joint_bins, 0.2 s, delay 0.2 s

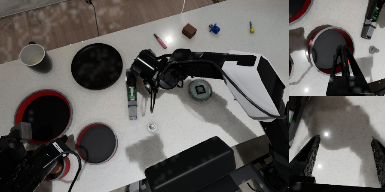R joints 39 123 -109 45 -27 27, 416 -102 71, 35 -9 -93, 8 -99 12, 70. L joints -13 77 -49 6 -12 -21, 334 226 162, 52 -41 -75, -4 -89 46, 0. Camera 186 51 718, 29 -13 -95, -41 -91 0

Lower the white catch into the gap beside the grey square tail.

127 130 128 131 119 154 177 128 128 128 128 128 128 0
